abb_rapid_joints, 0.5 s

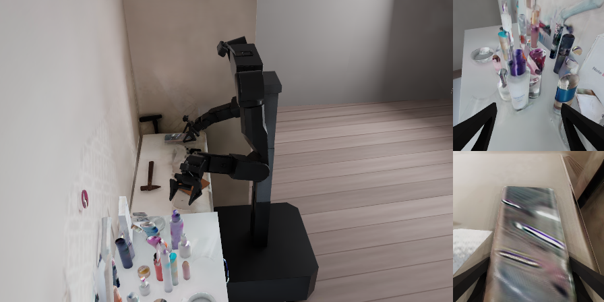R joints 17 15 -17 -74 -10 22 10, 410 -374 13, 78 3 -63, 3 -100 -1, 87. L joints -4 -12 18 110 -11 49 -51, 413 523 301, 38 86 -35, 92 -40 0, 74. Torso joints 0. Base. Camera 345 1659 1292, -8 -82 -56, -100 9 0
T_ROB_R: MoveAbsJ [16.5,14.7,-17.0,-74.3,-10.3,21.7,10.5], vmax, fine, tool0;
T_ROB_R: g_MoveTo 86.5;
T_ROB_L: MoveAbsJ [-3.5,-12.2,18.1,109.6,-10.6,48.9,-51.2], vmax, fine, tool0;
T_ROB_L: g_MoveTo 74.3;
Set_torso [0.0];
Set_base [0.0,0.0,0.0];

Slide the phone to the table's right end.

T_ROB_R: MoveAbsJ [16.4,15.2,-16.8,-74.0,-10.0,21.7,10.5], vmax, fine, tool0;
T_ROB_R: g_MoveTo 60.0;
T_ROB_L: MoveAbsJ [0.5,-11.4,19.5,105.2,-13.9,51.4,-52.2], vmax, fine, tool0;
T_ROB_L: g_MoveTo 74.2;
Set_base [-0.3,0.0,0.0];
